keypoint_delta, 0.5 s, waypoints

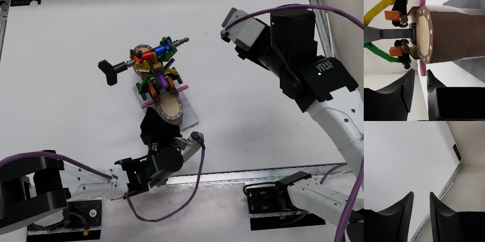R 185 556 395, -20 57 79, 50 -64 59, 25. L -88 700 270, 10 21 97, 11 97 -22, 20. Camera 804, -1 94 33, 100 1 0

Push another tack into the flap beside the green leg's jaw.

R500499500498504497502498502 L493502495495497501497506500
